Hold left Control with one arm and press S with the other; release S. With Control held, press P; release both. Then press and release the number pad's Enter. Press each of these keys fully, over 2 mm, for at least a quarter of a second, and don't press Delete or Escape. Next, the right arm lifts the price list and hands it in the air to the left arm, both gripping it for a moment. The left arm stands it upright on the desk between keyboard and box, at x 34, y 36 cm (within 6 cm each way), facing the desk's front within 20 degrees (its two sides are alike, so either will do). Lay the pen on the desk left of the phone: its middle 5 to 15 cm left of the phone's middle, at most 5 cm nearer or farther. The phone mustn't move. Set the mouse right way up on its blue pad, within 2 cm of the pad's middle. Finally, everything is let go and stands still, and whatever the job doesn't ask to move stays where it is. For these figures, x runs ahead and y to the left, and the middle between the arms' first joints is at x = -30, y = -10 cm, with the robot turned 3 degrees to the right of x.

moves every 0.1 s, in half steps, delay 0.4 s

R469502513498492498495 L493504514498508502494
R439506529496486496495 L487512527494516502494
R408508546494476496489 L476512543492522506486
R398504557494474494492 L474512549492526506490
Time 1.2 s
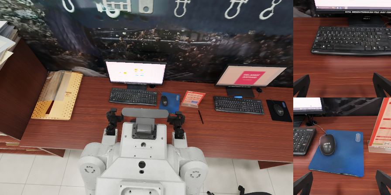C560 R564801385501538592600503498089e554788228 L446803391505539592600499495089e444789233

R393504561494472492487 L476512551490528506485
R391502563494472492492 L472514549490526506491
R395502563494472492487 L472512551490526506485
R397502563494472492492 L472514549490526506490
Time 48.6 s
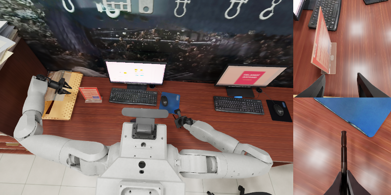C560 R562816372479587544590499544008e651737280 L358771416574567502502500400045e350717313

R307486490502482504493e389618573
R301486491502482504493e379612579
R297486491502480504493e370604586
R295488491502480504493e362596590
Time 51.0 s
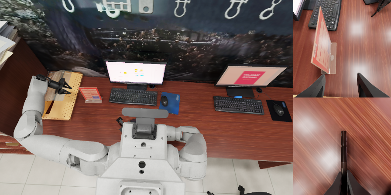C560 R458832364464587535569499572008e584779327 L358771416574567502502500400045e350717313

R500500498498500502519
R500500498498500500516
hold
hold
hold
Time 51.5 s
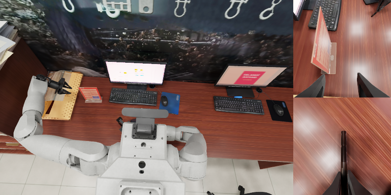C560 R458832364464587535569500573017e584779327 L358771416574567502502500400045e350717313

hold
R504468502
R506434504
R533412527504506502506
R564414545504514502506e553470514
R601448566506520498512e576462509
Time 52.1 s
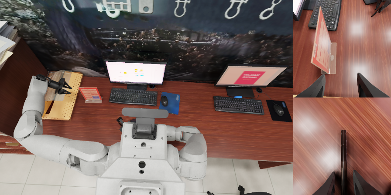C560 R458831363464587533569501572025e585779327 L358771416574567502502500400045e350717313

R616478577506522498509
R620494579504524498513
R619498575502524500509e586450500
R613494569502522502513e582446500
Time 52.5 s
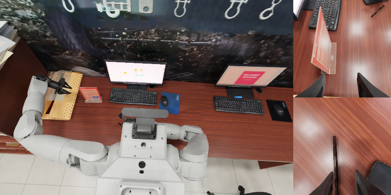C560 R464817368463586535573503569033e590777327 L358771416574567502502500400045e350717313

R618490577504522500509
R618488581506524500513
R615494573504524500509
R615496571502522500512
